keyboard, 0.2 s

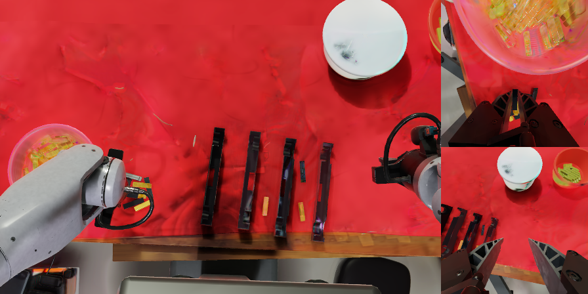R 303 923 151, -4 94 34, 99 0 11, 43. L -193 1068 111, 0 100 1, 15 -1 99, 9. Camera 1086, 0 98 19, 100 0 0

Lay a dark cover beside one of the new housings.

L> r4 x3
